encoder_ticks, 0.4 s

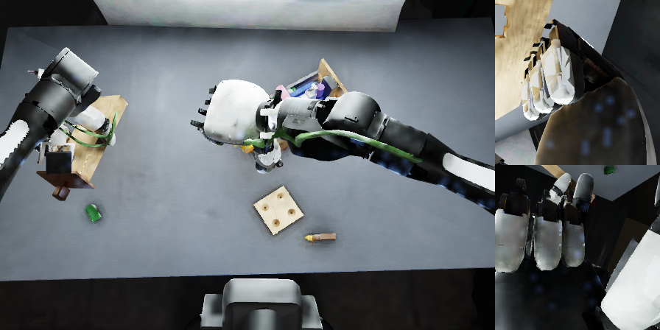R joints -4 -72 57 15 -23 -88, 384 35 208, -42 26 -87, -52 -85 -1, 64, tips 36 117 71, 39 29 80, 25 72 4, 39 72 -9, 55 69 -26. L joints 17 -69 94 32 89 -25, 438 343 95, 21 -40 -89, 11 92 -38, 76, tips 24 -122 73, 30 -21 76, 17 -69 6, 32 -69 -7, 46 -70 -20. Camera 155 8 867, 29 2 -96, 0 -100 -2
2000,1226,2700,2218,1781,1043,64,36,117,71,39,29,80,25,72,4,39,72,-9,55,69,-26,2239,1258,3120,2407,3063,1762,76,24,-122,73,30,-21,76,17,-69,6,32,-69,-7,46,-70,-20

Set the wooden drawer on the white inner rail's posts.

1979,1288,2590,1994,1906,1268,79,36,120,71,38,26,80,25,72,4,39,72,-9,54,69,-26,2240,1296,3080,2281,3092,1789,32,24,-122,73,30,-21,76,17,-69,6,32,-69,-7,46,-70,-20
